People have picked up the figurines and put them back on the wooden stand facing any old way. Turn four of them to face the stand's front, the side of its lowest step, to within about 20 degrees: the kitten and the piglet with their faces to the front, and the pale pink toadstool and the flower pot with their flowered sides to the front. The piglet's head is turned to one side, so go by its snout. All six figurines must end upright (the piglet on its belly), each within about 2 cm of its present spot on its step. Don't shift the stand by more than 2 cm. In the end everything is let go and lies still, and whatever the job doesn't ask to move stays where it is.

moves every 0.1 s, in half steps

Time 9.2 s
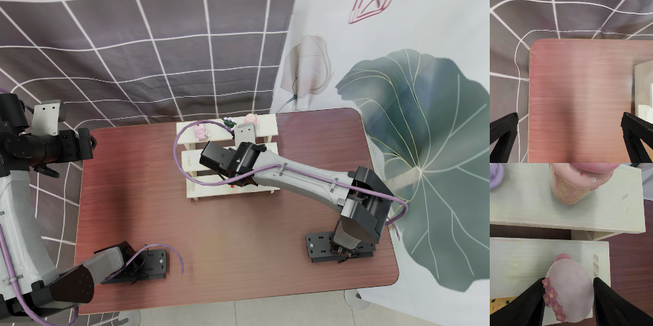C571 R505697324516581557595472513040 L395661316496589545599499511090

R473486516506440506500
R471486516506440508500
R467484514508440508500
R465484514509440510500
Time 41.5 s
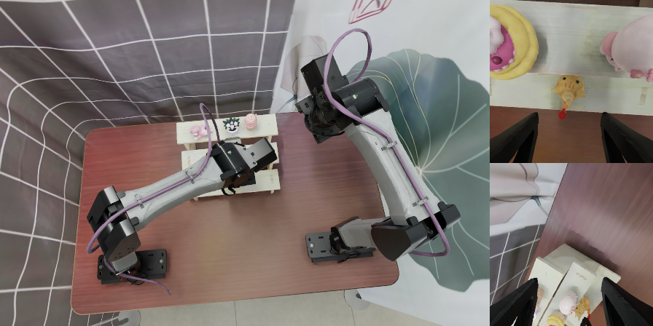C571 R540669335497594535550531419055 L489702309495597524599501517054

L496490504
L498492502
L500492500
L500492500
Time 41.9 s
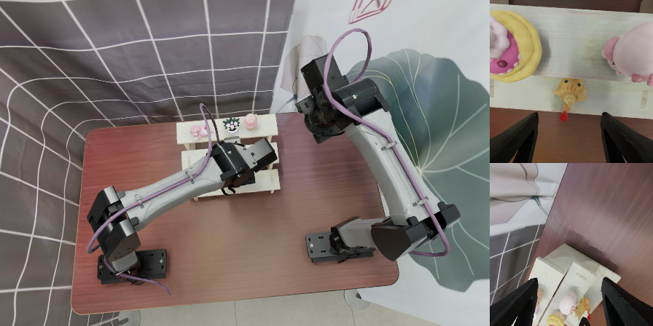C571 R540669335497594535550531419055 L488702310494596526598502518054

L500494498
L502494500
L502494500
L502494500
L502494500
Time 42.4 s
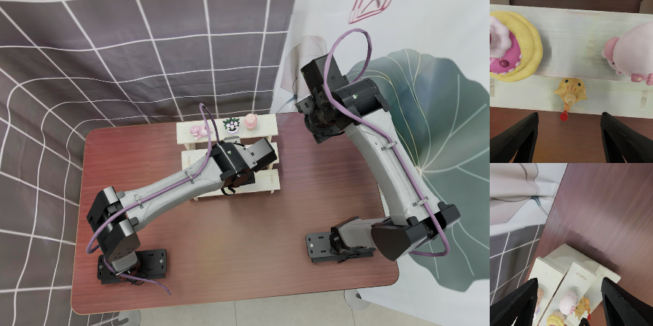C571 R540669335497594535550531419055 L488702310494596526598501518054

hold
hold
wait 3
L500520502
L500538504500502502500
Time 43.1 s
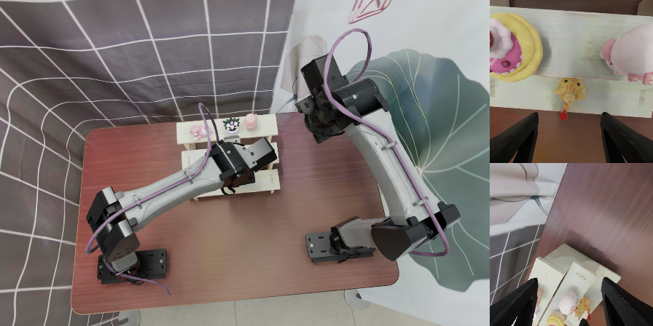C571 R540669335497594535550531419055 L488701310494596526598501518054

L498552508
L497558510
L497554512
L501544510
